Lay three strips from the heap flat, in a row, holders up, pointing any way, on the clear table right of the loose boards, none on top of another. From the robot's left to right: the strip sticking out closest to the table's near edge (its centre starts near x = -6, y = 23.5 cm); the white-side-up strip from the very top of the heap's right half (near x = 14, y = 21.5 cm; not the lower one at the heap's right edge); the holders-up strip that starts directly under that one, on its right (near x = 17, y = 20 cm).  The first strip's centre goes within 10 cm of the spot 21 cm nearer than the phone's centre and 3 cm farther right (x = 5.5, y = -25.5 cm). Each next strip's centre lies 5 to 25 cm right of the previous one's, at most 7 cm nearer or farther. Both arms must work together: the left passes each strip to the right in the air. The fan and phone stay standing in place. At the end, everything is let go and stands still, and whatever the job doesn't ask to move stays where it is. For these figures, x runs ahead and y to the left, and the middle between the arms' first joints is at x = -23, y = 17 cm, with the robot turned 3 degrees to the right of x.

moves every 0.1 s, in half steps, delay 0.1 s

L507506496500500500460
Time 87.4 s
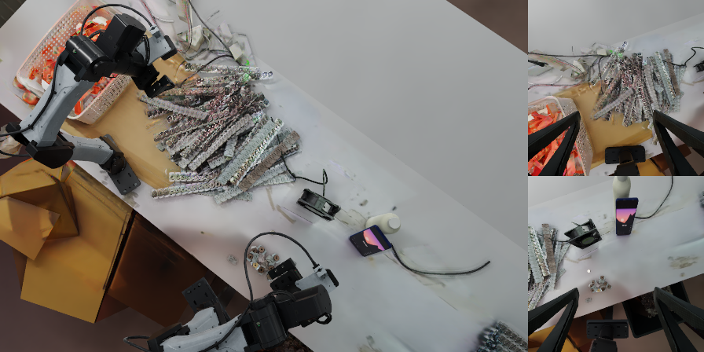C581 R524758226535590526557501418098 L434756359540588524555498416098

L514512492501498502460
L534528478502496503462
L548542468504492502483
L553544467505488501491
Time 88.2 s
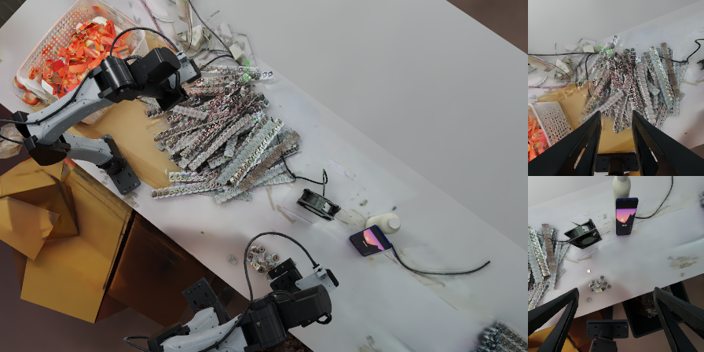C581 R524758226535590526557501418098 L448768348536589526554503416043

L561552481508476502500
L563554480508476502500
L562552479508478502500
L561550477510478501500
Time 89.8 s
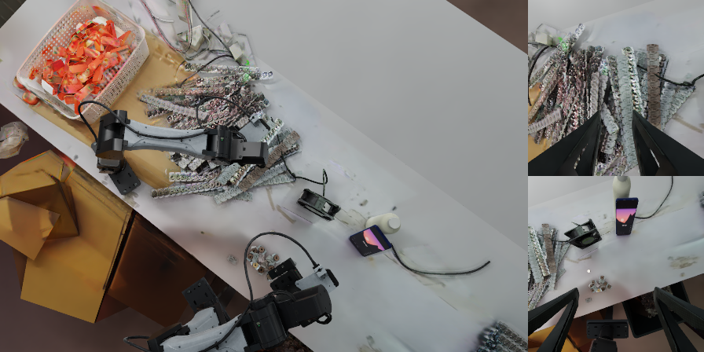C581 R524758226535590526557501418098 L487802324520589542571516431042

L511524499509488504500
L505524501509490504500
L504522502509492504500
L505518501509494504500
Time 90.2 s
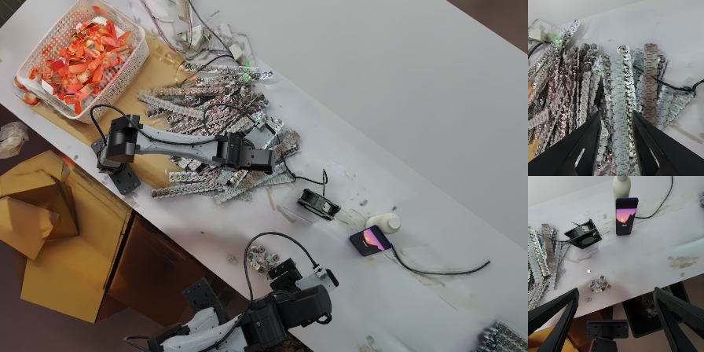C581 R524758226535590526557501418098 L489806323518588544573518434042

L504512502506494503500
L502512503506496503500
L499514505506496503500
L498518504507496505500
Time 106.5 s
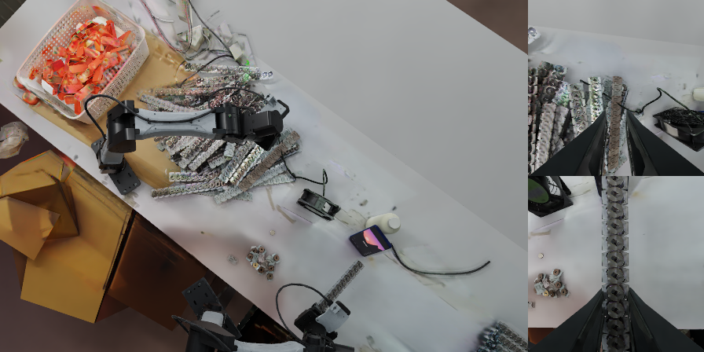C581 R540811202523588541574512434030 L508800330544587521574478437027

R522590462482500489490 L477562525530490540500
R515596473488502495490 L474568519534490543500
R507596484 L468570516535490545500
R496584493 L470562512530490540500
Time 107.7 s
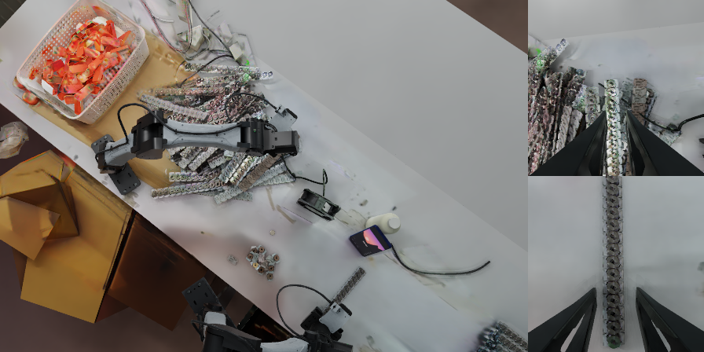C581 R547828196533589531575495434052 L507809333522588543578510439027

R466494505507504517500 L484530504505496513500
R472484504507504512500 L488518502504496507500
R477482504506504510500 L494504501
R477484504506504510500
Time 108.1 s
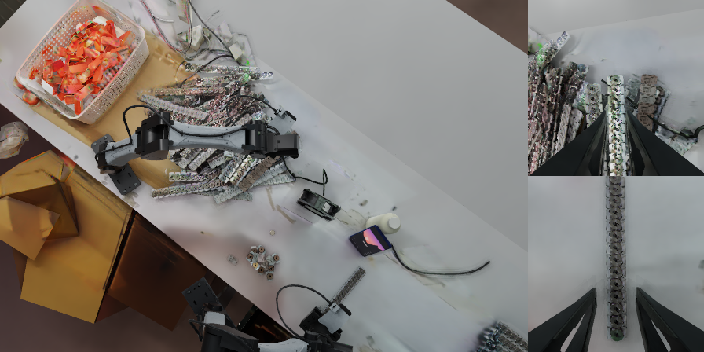C581 R546826196532589531575496434052 L505813334516588545579516441027

R475490505507504512500
R475492505507504512500
R475490505507504512500
R477494504507504512500
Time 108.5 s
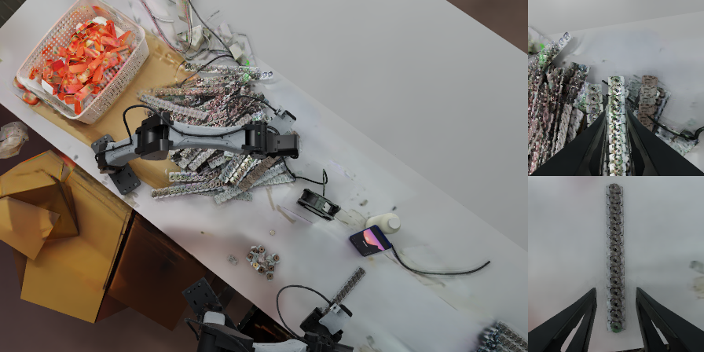C581 R546823196532590532575497434052 L505813334516588545579516441027

R477498504507504512500
R477504504507504512500
R477508504506504510500 L500496500
R478506506506504510500 L502494499
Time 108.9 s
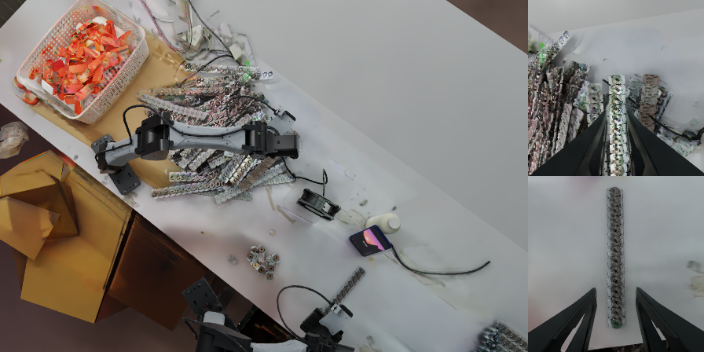C581 R546822196531590532575497434052 L504814334515588545579517441027

R480506505506504510500 L502494499
R481506504505502509500 L502494499
R486506503506502506500 L502494499
R490504503505502504500 L502494499
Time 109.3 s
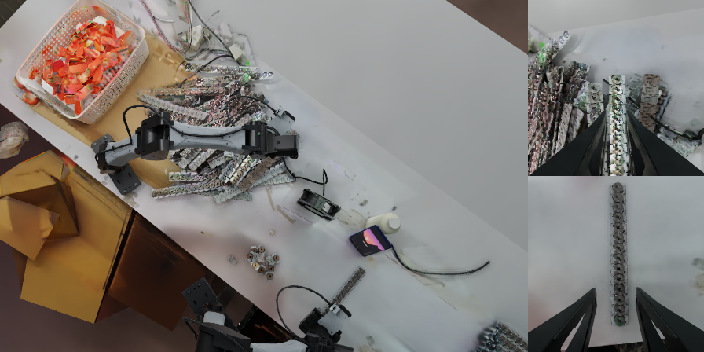C581 R544822196528590532575500434052 L504814334515588545579517441027

R494504506 L502494499
R494504506 L502494499
R496504505 L502494499
R495504503 L502494499
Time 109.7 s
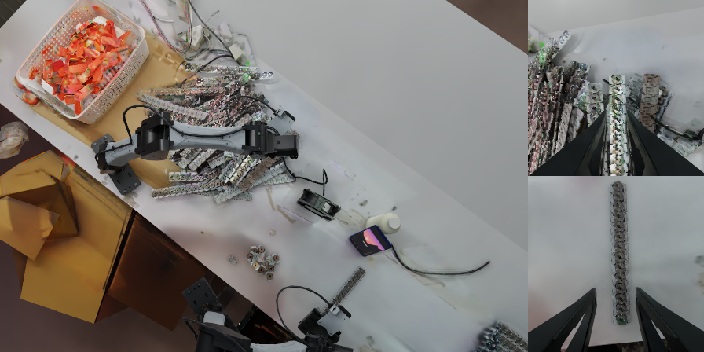C581 R544822196528590533574501433052 L504814334515588545579517441027

R497504502 L502494499
L502494499
L502494499
L502496499
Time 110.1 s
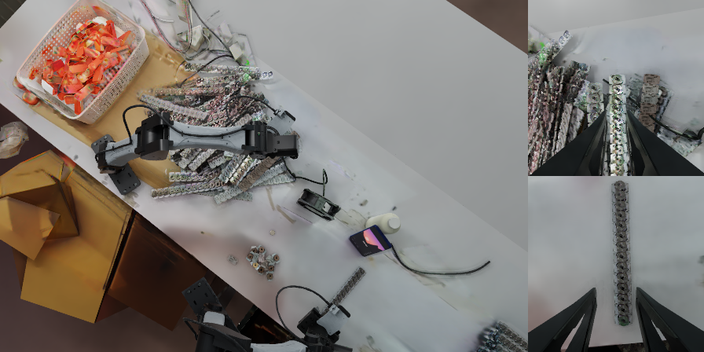C581 R543822196528590534574502433052 L504813334515588545579517441027

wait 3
L500504500
L500510500499502503500
L500520500
L497530499
L497538499500500507500
L495542499499500510500
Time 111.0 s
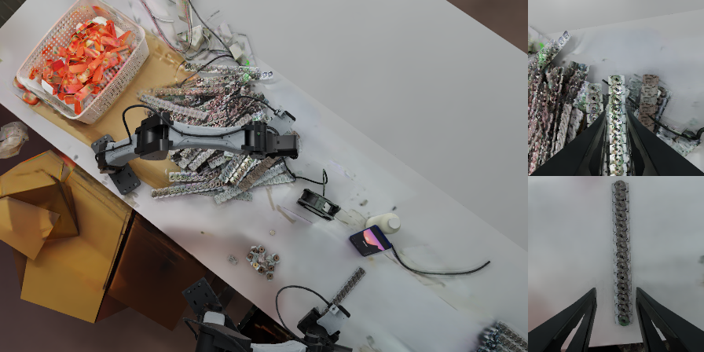C581 R543823196528590534574502433052 L504814334515588545579517441027

L497538499500500507500
L497542499498500508500
L496548500499500510500
L495554499500500512500
L493558500499500514500
L493562500499500514500
L493560500499500514500
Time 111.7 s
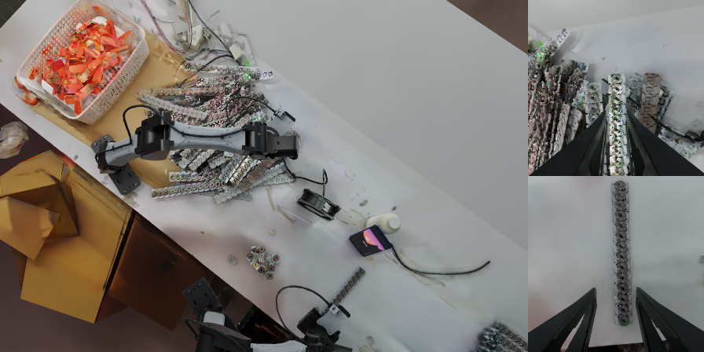C581 R543822196528590534574502433052 L504816334515588545579518441027

L495550499500500512500
L496544500499500510500
L496542500499500510500
L496542500499500510500
L497542499499500510500
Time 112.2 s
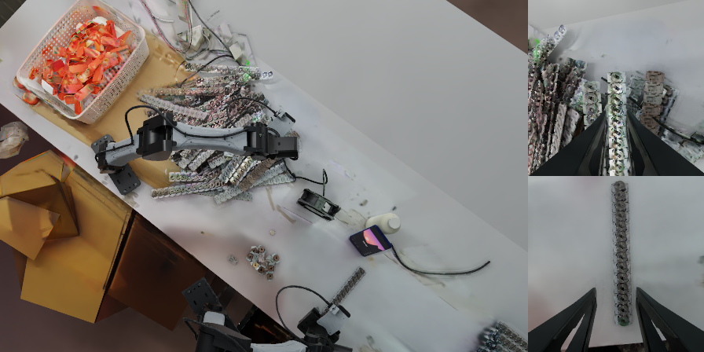C581 R543822196528590534574502433052 L504818334513588545578519441027

L497536499500500507500
L500522500
hold
hold
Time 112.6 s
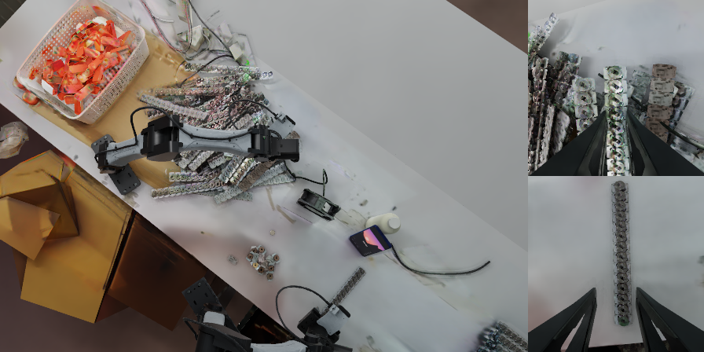C581 R543822196528590534574502433052 L503822334510589545578521441027

hold
hold
hold
R491488508500500500516 L498498501500500500474
R484476516500500500516 L498498501500500500474
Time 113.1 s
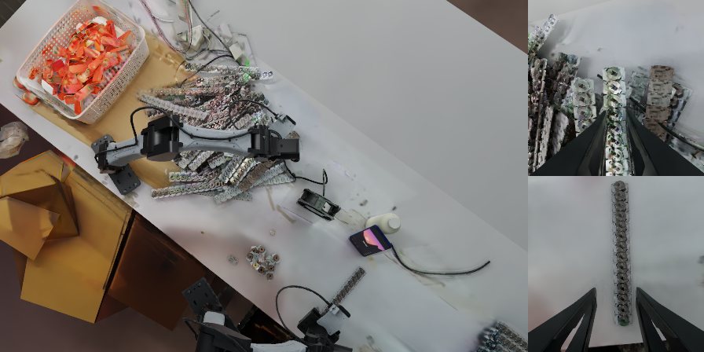C581 R543823196528590534574502433059 L504822333511589545578521441015

R471454530500498500509 L498498501500500500486
R460438539 L498498501500500500486
R451434547 L498498501500500500486
R443438546500500507500
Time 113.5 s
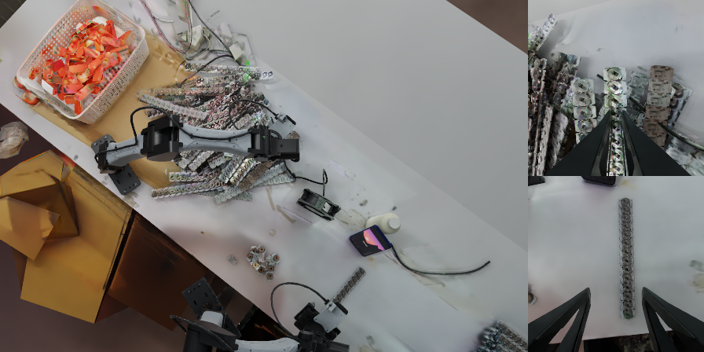C581 R540813201531589534576499434068 L504823333511589545578521441015

R440442544499500510500
R440442544498500513500 L499498503
R453456531497502511500
R459448528498504508500 L501496506
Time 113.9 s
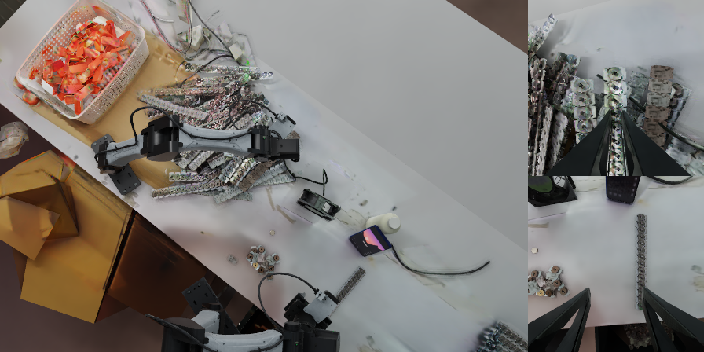C581 R532805209528589535577501437068 L504823333511589545578521441015

R460440530497504506500 L505496509
R456428536 L509494511
R466436529 L509494511
R461442529498504504500 L513494518
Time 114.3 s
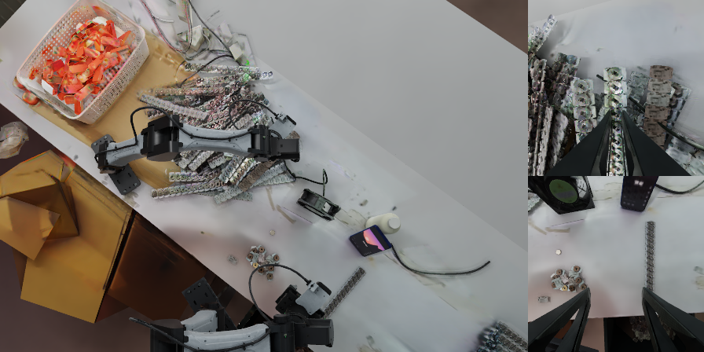C581 R526795215528589535578501437068 L504822333512589545577520440015

R456446532497504506500 L514496524
R453442538 L514498529
R447446544497502502500 L515502535502500503490
R442456547 L514506536
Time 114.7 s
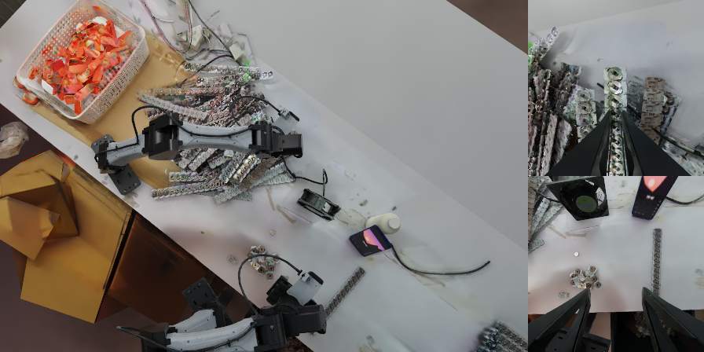C581 R520788222526590536579501439068 L507819337514588545578519440015

R456474532497504502500 L509508527
R458482531497506502500 L508496523501500502490
R458486535497508502500 L507482521502500499490
R448486550496504500500 L510470522500500496490
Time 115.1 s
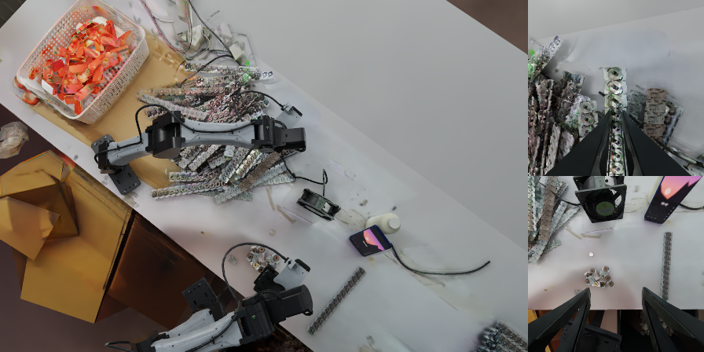C581 R511785230524590535581502441068 L509819339514588546578519440015

R445488550497506499500 L503448510497496490490
R451492544496510500500 L492430493493494488490
R468496528496512500500 L488428486491494489490
R473498522496514500500 L481408471488492484490
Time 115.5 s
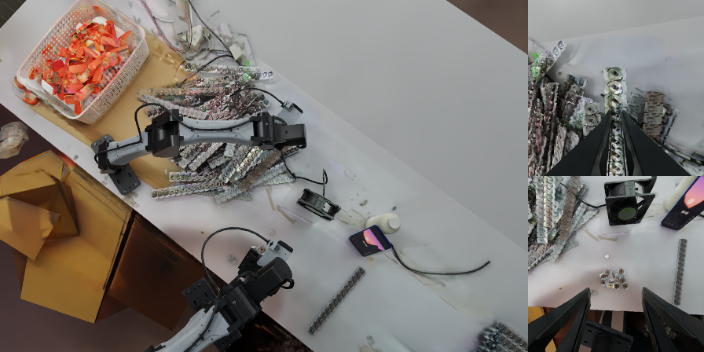C581 R501784240521591537584502446068 L509815340515589544579516440015

R476496523497512499500 L475400461486490483490
R472494528496510498500 L468402452482488485490
R481494520498508497500 L472428456485490490490
R480492525498510497500 L468438449486492492490
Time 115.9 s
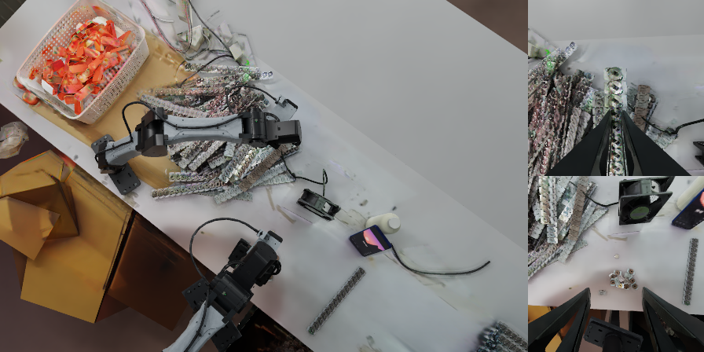C581 R495784245520591536584502446068 L506802335520590539582507443015

R476490534498510497500 L465440444488490491490
R475490537498506497500 L467440447491492492490
R470486545500508496500 L462442437493494492490
R467482551501508495500 L456450431495494496490
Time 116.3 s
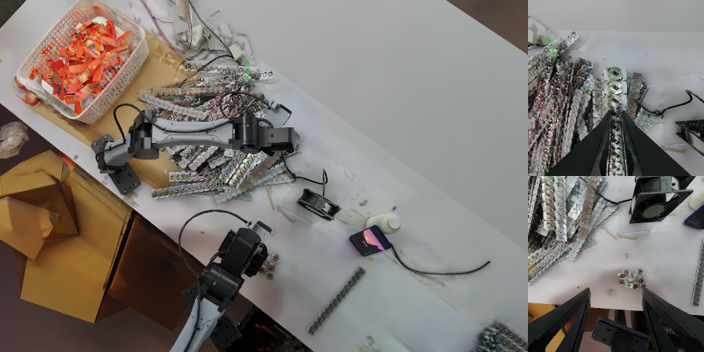C581 R489785250519592534584502446068 L502795327522591536583502444015

R457478562501506495500 L450460425496494498490
R457478566501508495500 L452462428
R460478567503510494500 L453462437499494498490
R459480565503510494500 L456460447499492498490
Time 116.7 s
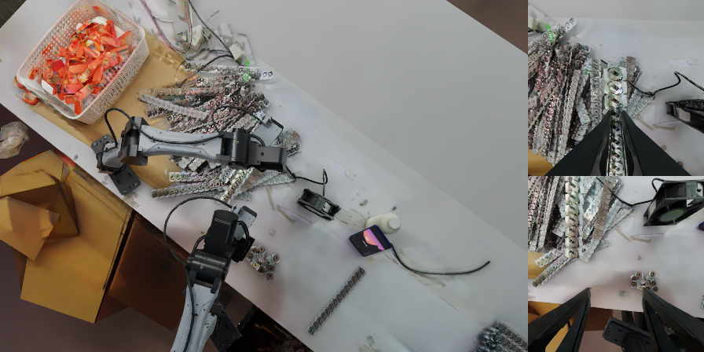C581 R478784260518593533586502450068 L496792314522592533583500444015

R461484564503510494500 L466468469502492499490
R465486564503510494500 L474474487502492499490
R471490558503510494500 L482478501503494498490
R487488542505510493500 L488478507502494496490
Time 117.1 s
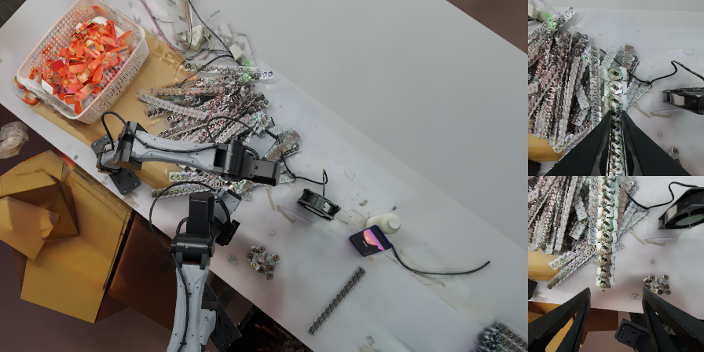C581 R470785269517593532587501450068 L493790309521592533583501445015

R501498534507510492500 L491476508504496495490
R511504531507508492500 L491478508504496495490
R512512532507506492500 L491478508503496498490
R510514529505504493500 L491482505
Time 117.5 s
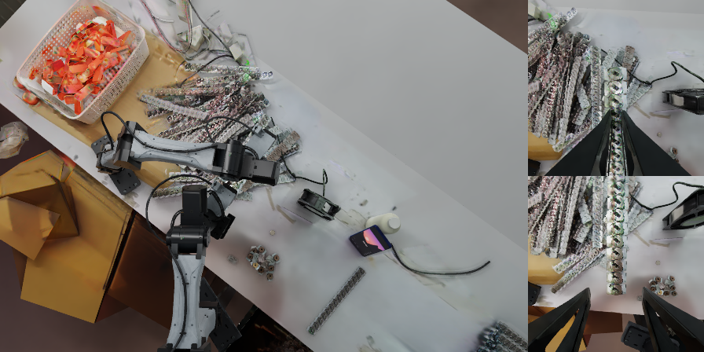C581 R469786272518593533585501448068 L492789309522592533584500446015

R510516522503504494500 L495488503
R511514519503504494500 L501490502
R513516518503504494500 L504490500
R514518517502504492500 L504492500
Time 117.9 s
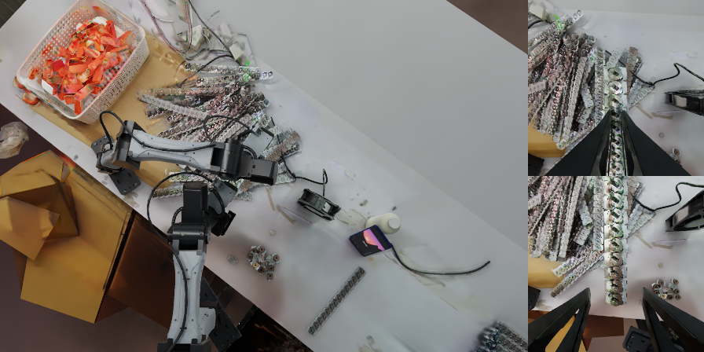C581 R469788273518593533585502448068 L491788310521591535585501447015

R514518517502502492500 L503496498
R513512515502502492500
R513508515502502492500
R512504514502502492500
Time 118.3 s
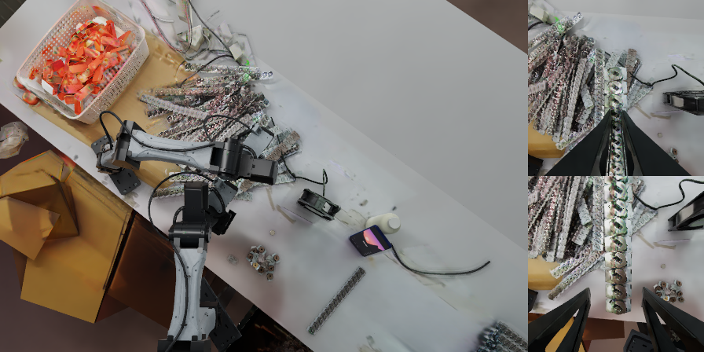C581 R469790274518592533585502448068 L492787310521591535585501447015

R511504512500502493500
R512504509500502493500
R512504509500502493500
R511502507500502493500
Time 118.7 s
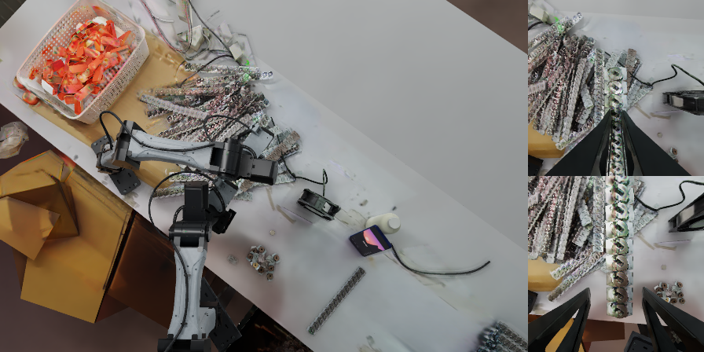C581 R469791275519592534585501448068 L492787310521591535584501446015

R507500505
R505500501
hold
hold
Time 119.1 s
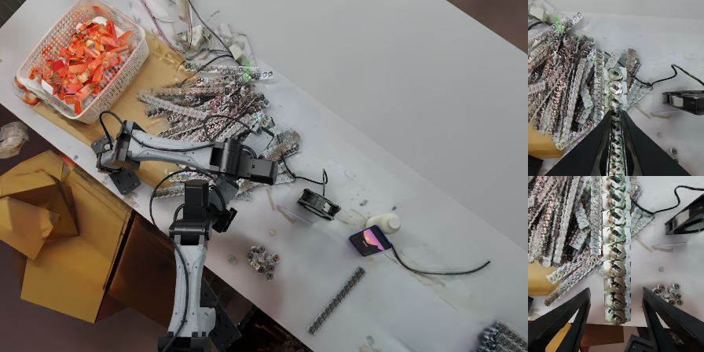C581 R470791276522592534585499447068 L492787310521591535584501446015

hold
hold
R497500499501500502460
R498500501501500502460
